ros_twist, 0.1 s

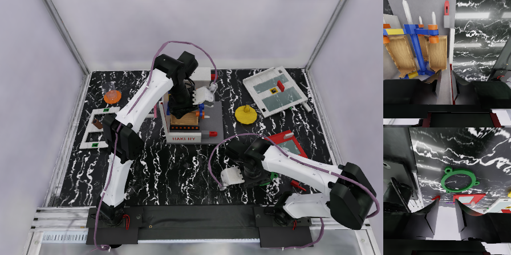R 133 -235 84, 6 -17 -98, 96 27 2, 39. L 341 64 198, -1 -26 -97, -100 1 1, 26. Camera -183 11 959, 52 1 -86, 0 -100 -1

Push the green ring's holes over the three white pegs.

right_twist: {linear: {x: -0.011, y: -0.019, z: -0.002}, angular: {x: -0.09, y: -0.02, z: -0.01}}
right_gripper: {position: 0.039}
left_twist: {linear: {x: 0.000, y: 0.000, z: 0.000}, angular: {x: 0.00, y: 0.00, z: 0.00}}
left_gripper: {position: 0.026}
